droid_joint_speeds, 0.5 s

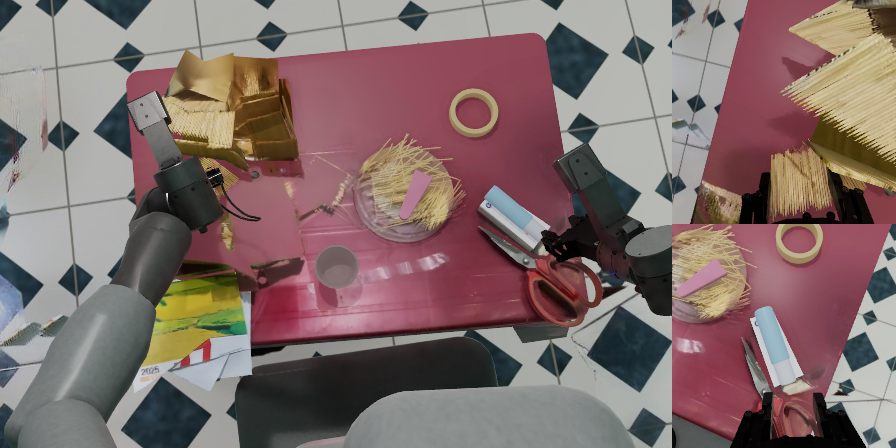R joints -25 40 -5 -111 25 52 6, 316 -286 125, 40 15 -90, 35 -94 0, 37. L joints -30 22 55 -56 -91 27 45, 483 234 22, 34 7 -94, 30 -95 4, 55. Camera 104 65 1286, 22 -3 -97, -14 -99 0

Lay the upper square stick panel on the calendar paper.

[0.00, 0.00, 0.00, 0.00, 0.00, 0.00, 0.00, 0.46, 0.33, 0.34, -0.06, -0.64, -0.09, -0.10, 0.24, 0.38]
